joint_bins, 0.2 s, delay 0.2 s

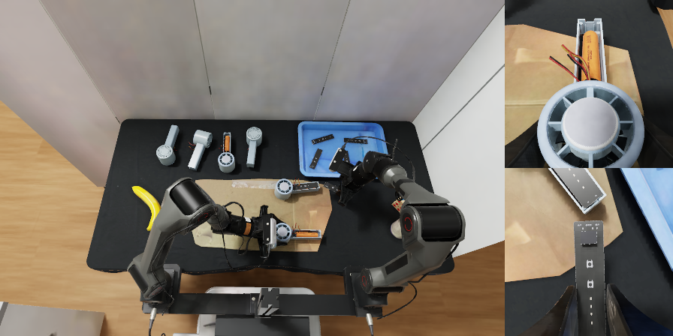R joints 2 95 -52 13 46 -67, 293 -256 85, 6 18 -98, 87 -48 -3, 20. L joints -49 123 -36 44 -53 -5, 158 -64 32, 0 -85 -52, -100 0 0, 59. Camera -110 30 1013, 46 1 -89, 2 -100 0

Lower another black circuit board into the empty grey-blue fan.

143 122 141 130 123 122 35 128 127 128 128 128 127 45
